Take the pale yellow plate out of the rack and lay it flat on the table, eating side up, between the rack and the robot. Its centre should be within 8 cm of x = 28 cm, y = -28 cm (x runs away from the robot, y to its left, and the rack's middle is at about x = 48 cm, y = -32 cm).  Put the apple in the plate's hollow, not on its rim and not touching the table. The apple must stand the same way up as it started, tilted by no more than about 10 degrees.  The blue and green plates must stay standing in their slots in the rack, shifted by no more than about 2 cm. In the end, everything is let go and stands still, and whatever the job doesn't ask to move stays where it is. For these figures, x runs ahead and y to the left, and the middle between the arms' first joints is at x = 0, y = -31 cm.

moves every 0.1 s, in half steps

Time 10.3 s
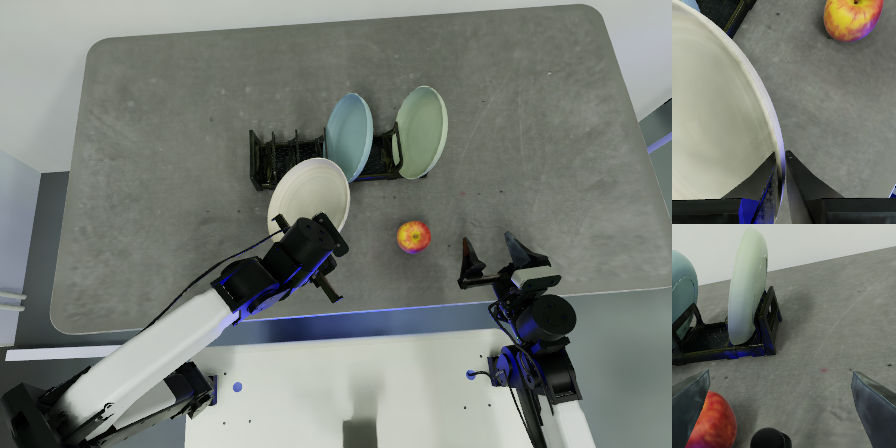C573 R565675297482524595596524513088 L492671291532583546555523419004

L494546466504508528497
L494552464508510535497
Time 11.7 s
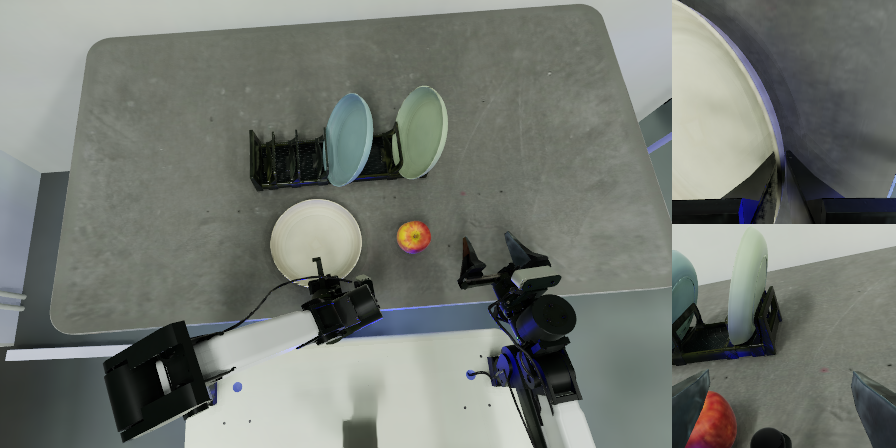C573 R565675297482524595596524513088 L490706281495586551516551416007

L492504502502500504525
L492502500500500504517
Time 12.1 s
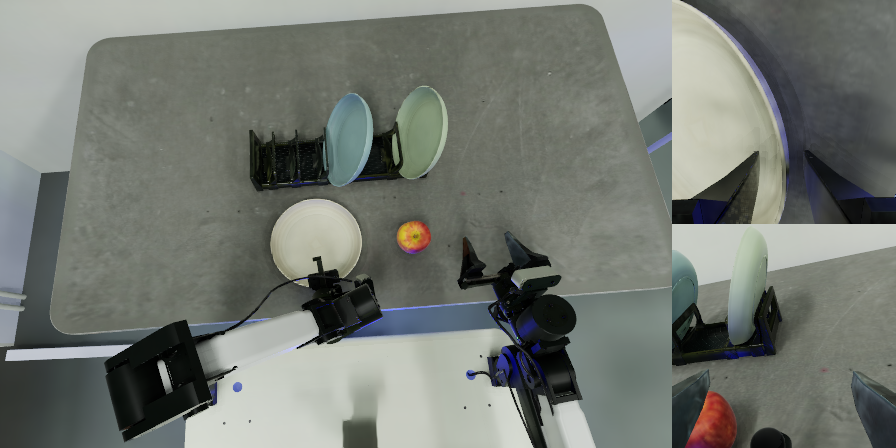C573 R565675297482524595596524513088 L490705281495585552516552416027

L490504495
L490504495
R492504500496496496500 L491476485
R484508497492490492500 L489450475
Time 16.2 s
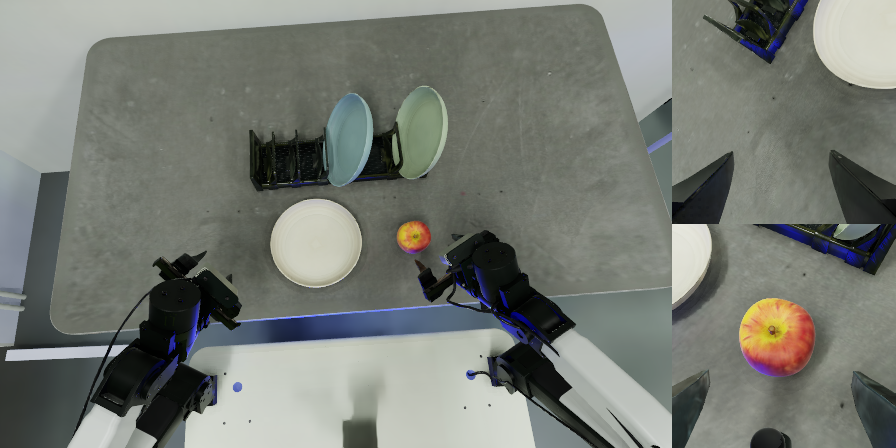C573 R544687293465571561586499551088 L443670285510567574560556442060

hold
hold
R489520515
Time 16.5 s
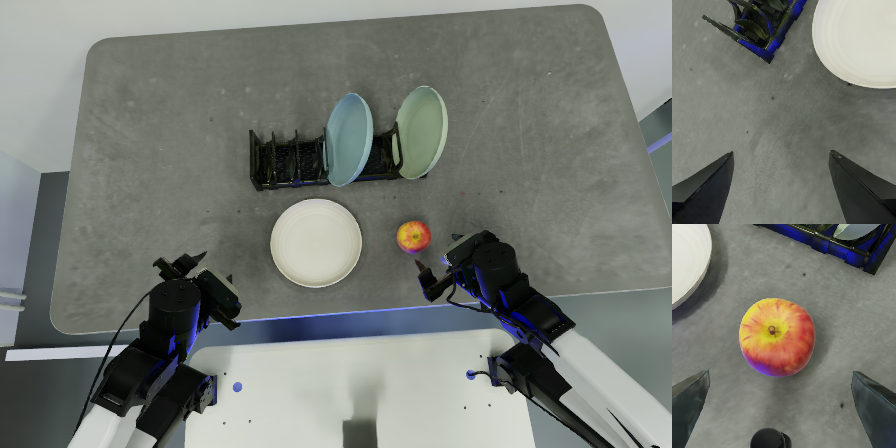C573 R543688293465571560586499551088 L443670285510567574560555442060

R476540533
R470548542
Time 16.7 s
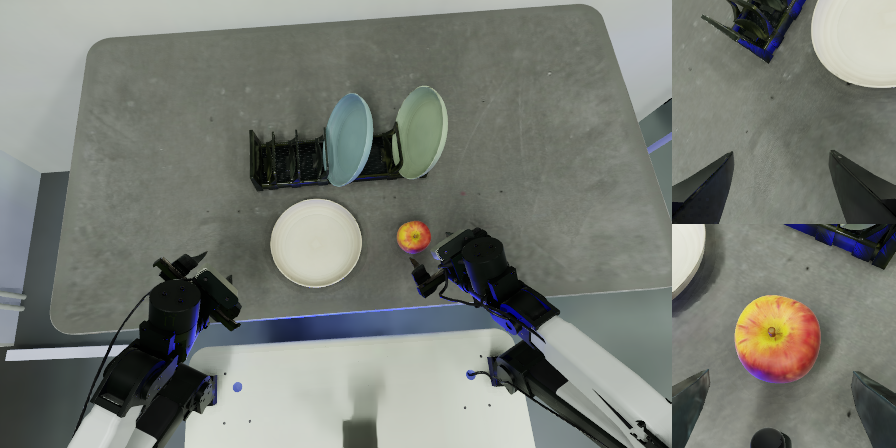C573 R541693296466573559585498552088 L443671285510567574559555442060

R468542544
R474532541504500504500
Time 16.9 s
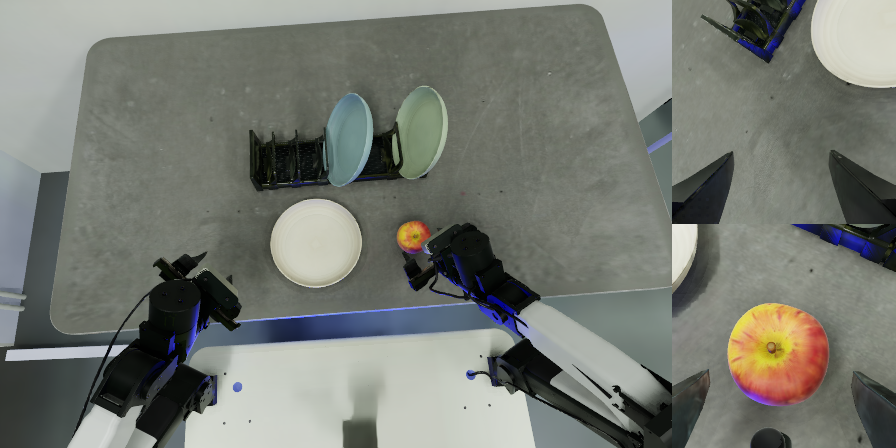C573 R539697300466573559585498552088 L443671285510567573559555441060

R478526535504500504500
R480520527
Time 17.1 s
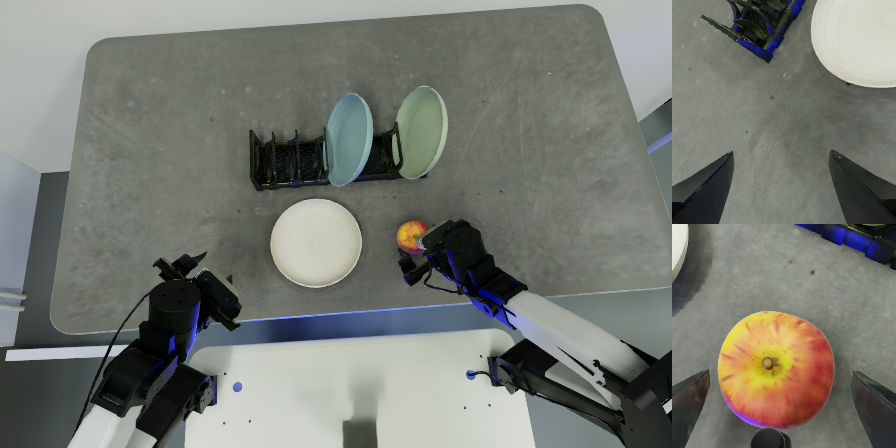C573 R537700302466573559585498552088 L443671285510567573559555441060

R483516525
R489508515504500504462
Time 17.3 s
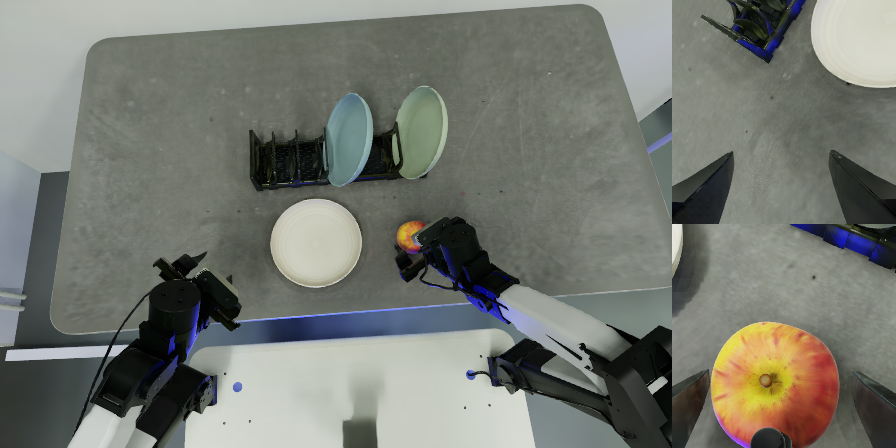C573 R536702305465572560585498552081 L443671285510567573559555441060

R494502506502500504462
R498498502500500502476
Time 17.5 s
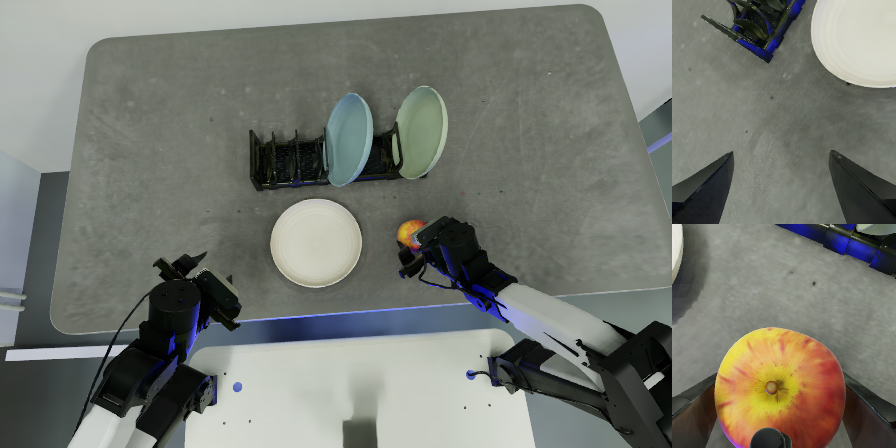C573 R535702305465571561585498552068 L443671285510567573559555441060

R500502500500500502484
R500502498500500502484
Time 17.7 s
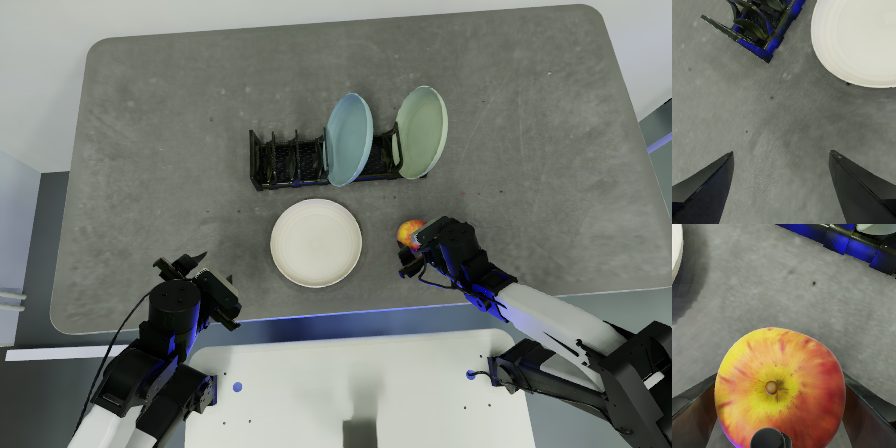C573 R535702305465572560585498552067 L443671285510567573559555441060

R500502498500500502484
R498478500
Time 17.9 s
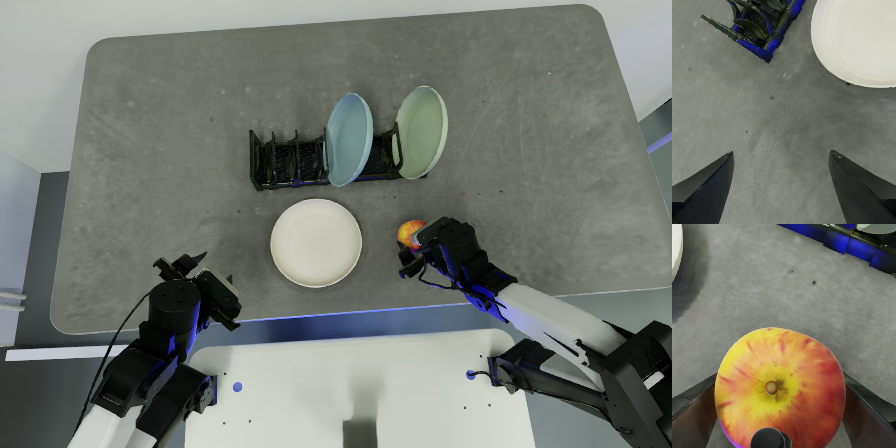C573 R535701305465571560585498552067 L443671285510567573559555441060

R496456500
R484438499
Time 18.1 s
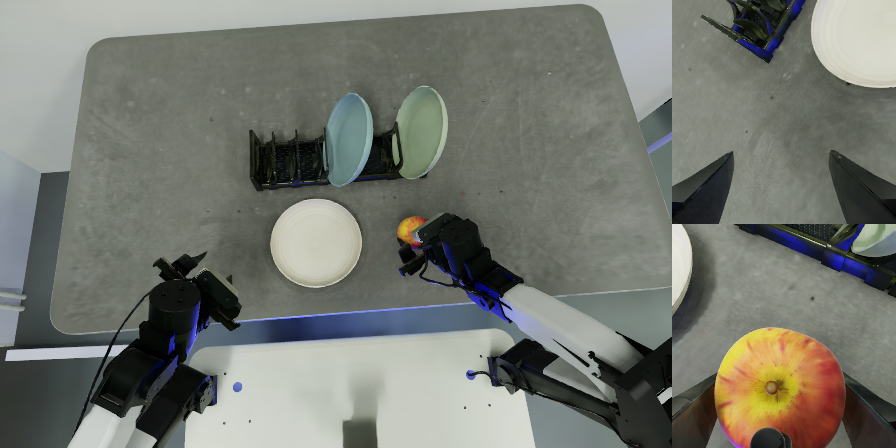C573 R535697306464570561585498552067 L443671285510567573559555441060

R474438493
R484464493
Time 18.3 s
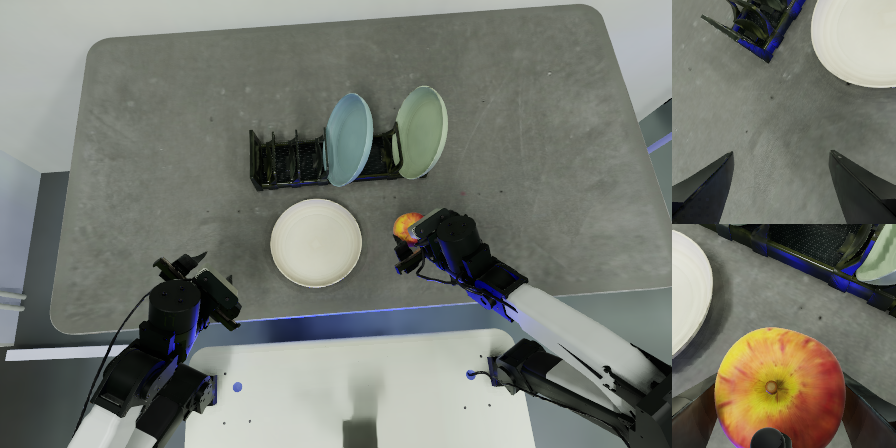C573 R531689306463570561585499553067 L443671285510567573559555441060

R498492496
R506508496
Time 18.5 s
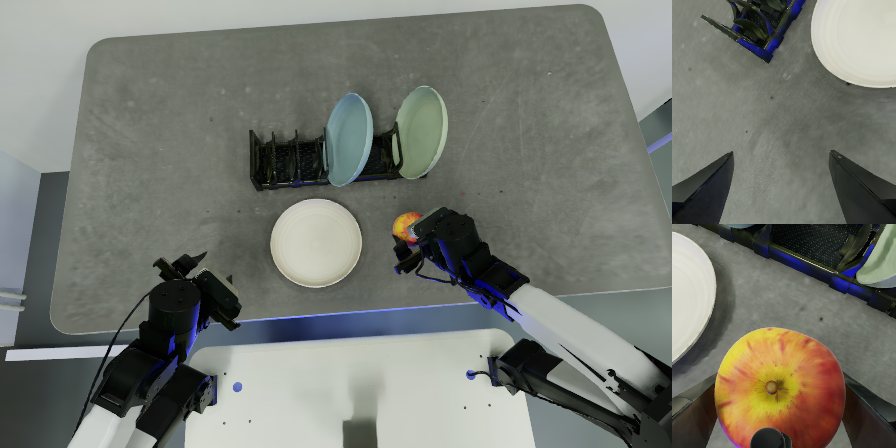C573 R531689305464571560585499553067 L443671285510567573559555441060

R502504498
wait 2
R486502499498500500490
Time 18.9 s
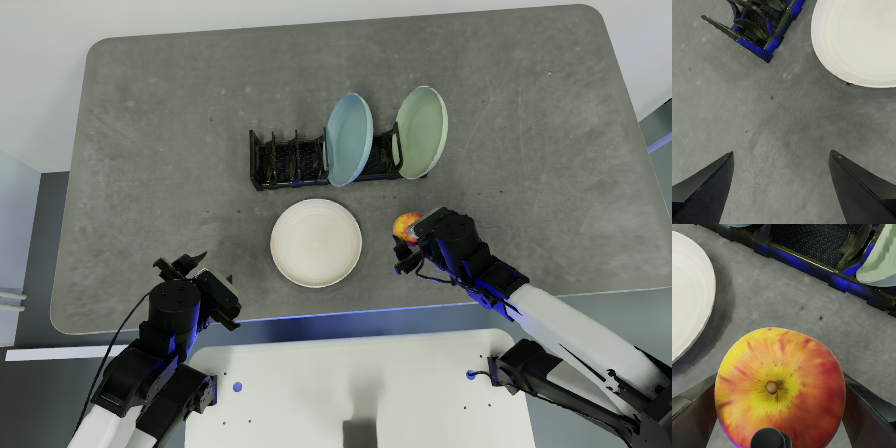C573 R531689305464571560585498553067 L443671285510567573559555441060

R470502496498496500490
R446500497500490500490
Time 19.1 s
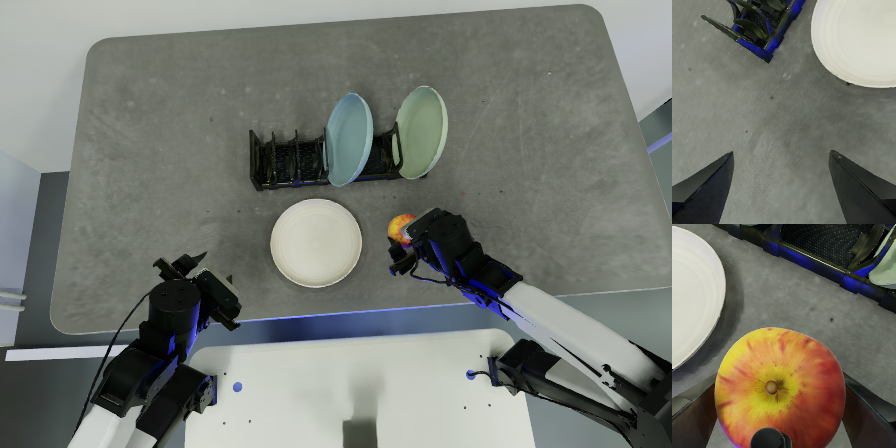C573 R528690304463572558584498555067 L443671285510567573559555441060

R430500498502488502490
R428498500502488502490
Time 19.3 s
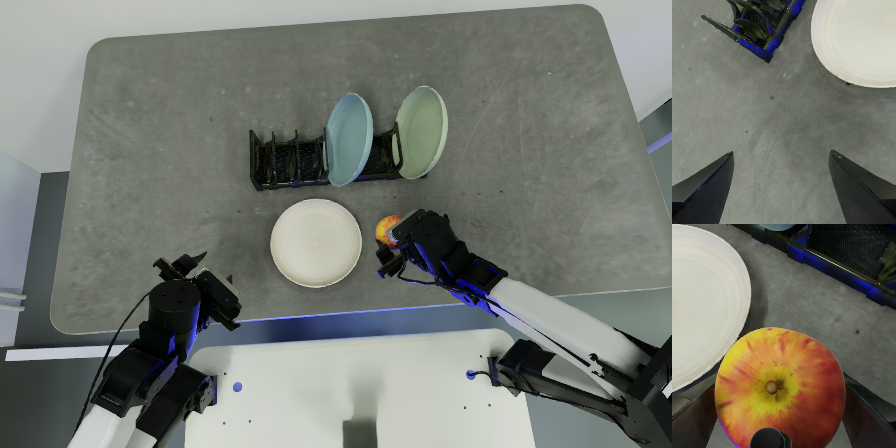C573 R521690304460572557581498559067 L443671285510567573559555441060

R428496502502488502490
R426496502502486502490
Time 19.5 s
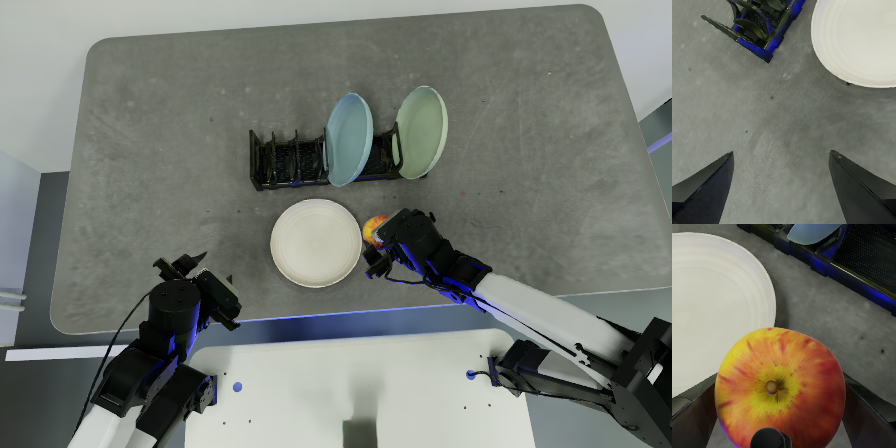C573 R514690304458572555578498563067 L443671285510567573559555441060

R422496500500486502490
R448496499500492502490
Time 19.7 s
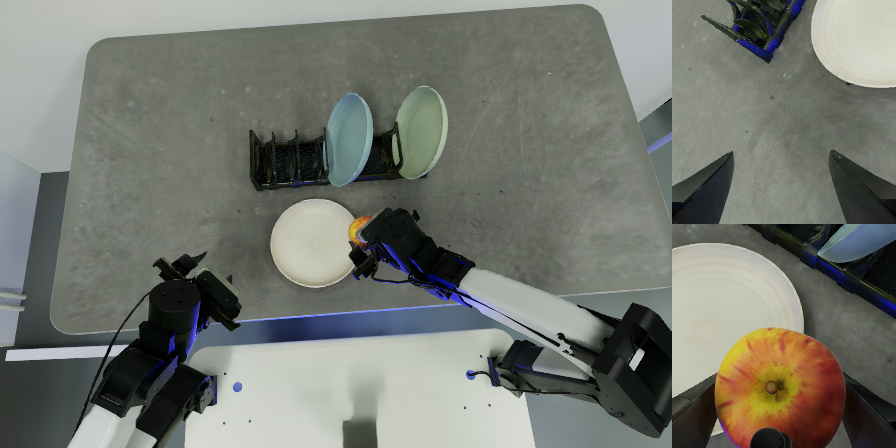C573 R507690303455572553575498566067 L443671285510567573559555441060

R448502499500492502490
R438508499500490502490
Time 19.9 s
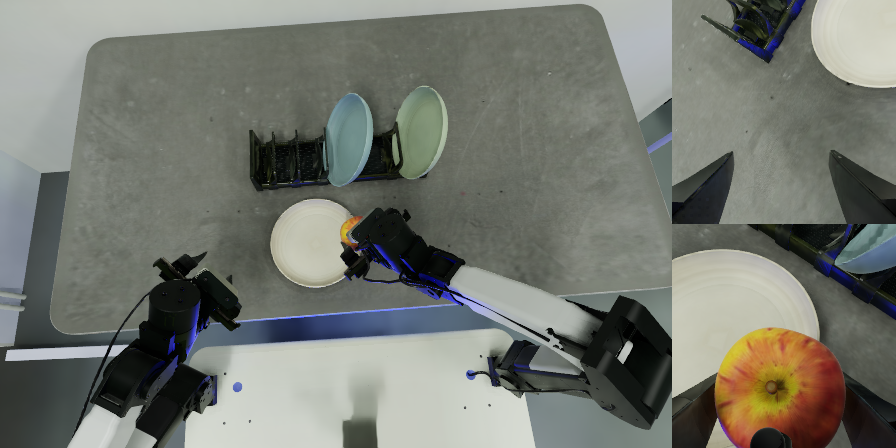C573 R502690303454572551573498568067 L443671285510567573559555441060

R426508498502486502490
R426516498502488502490
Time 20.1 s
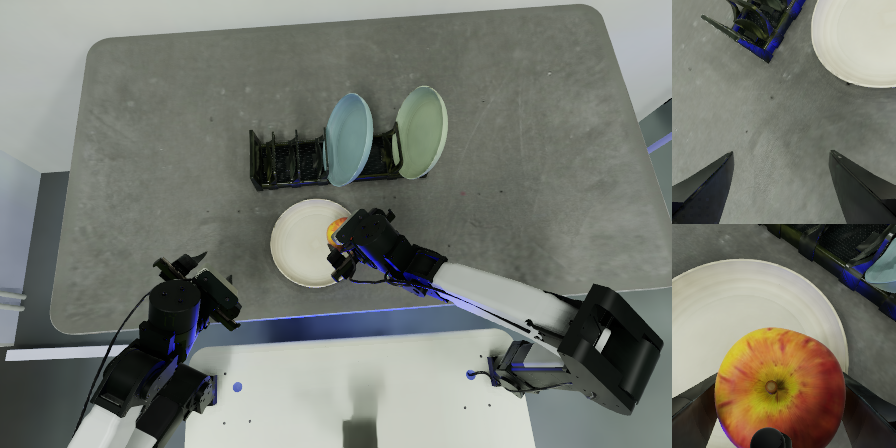C573 R495692303451572549570498572067 L443671285510567573559555441060

R428528498500490502490
R446526499500492502490
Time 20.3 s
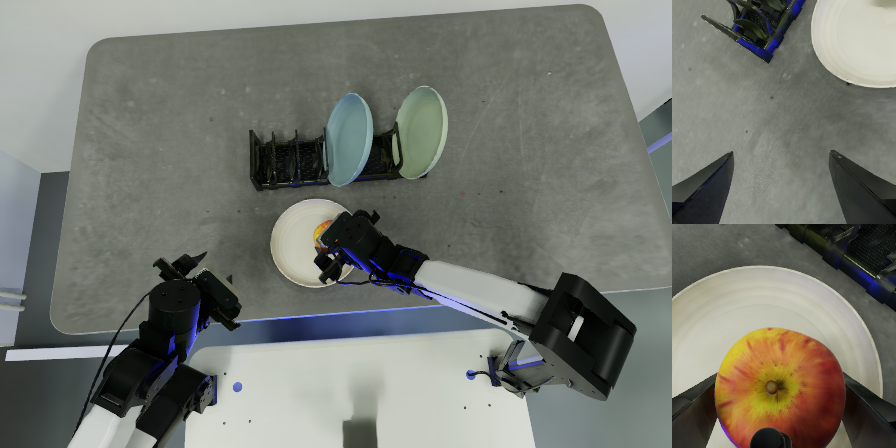C573 R490694302450572548568498574067 L443671285510567573559555441060

R460528502
R462532502502496502490
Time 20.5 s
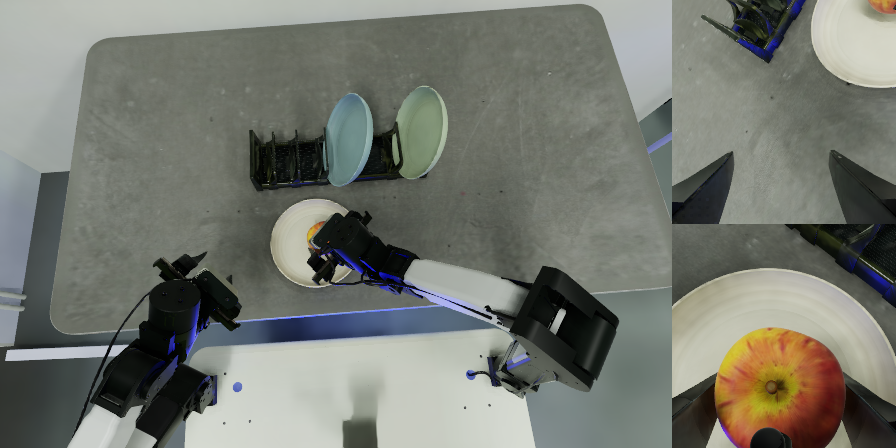C573 R486697302449572547566498575067 L443671285510567573559555441060

R476534501
R490526501
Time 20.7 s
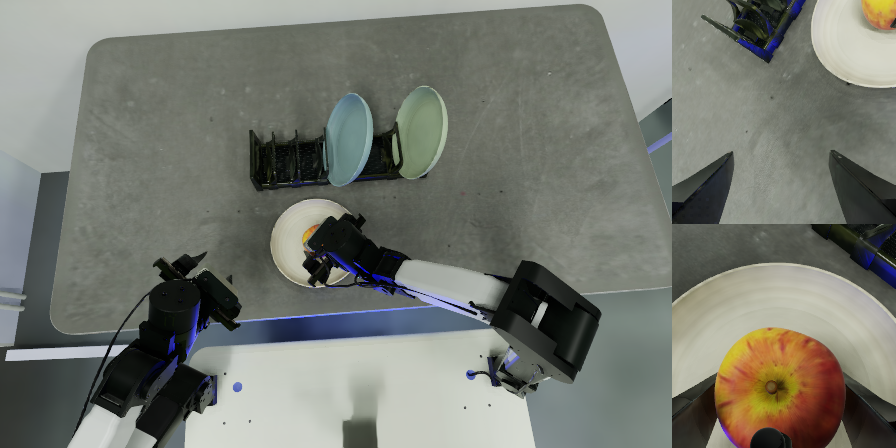C573 R484700302449572546565498576067 L443671285510567573559555441060

R496512504500502502522
R498508502500502502522
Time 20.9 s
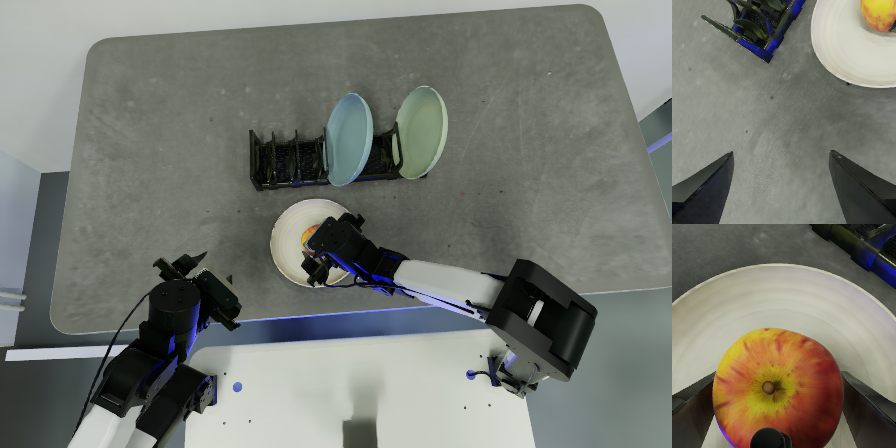C573 R483701302448572547565498576072 L443671285510567573559555441060

R502506500500500500516
R500504500
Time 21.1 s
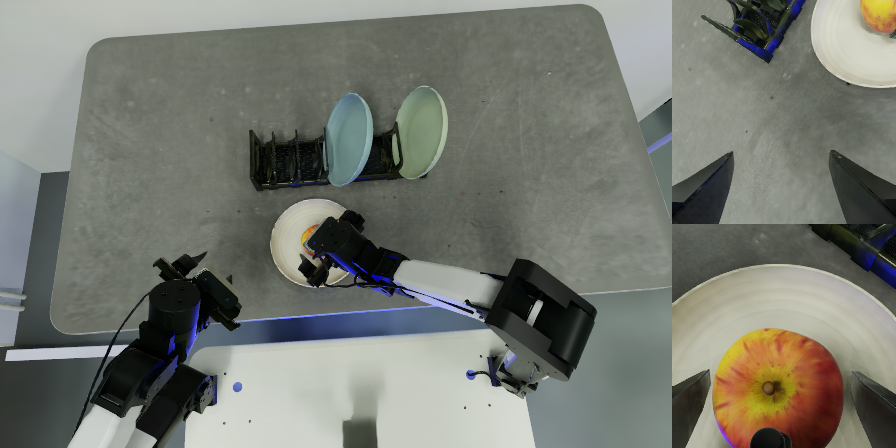C573 R483701303448571547566499575088 L443671285510567573559555441060

R502506500
R502506500
R502506500
R513480491
